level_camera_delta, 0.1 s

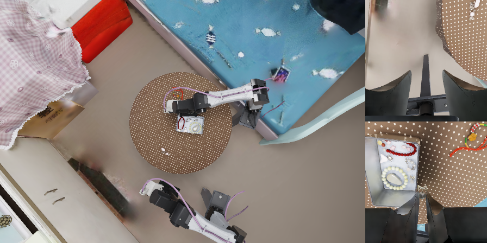R 29 1278 211, -31 95 2, 1 -2 100, 10. L -80 1183 -185, -40 89 23, 48 -1 88, 49. Camera 1405, -1 99 12, 100 1 0

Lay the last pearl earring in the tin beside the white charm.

R489509443496523499495 L500500500500500500501
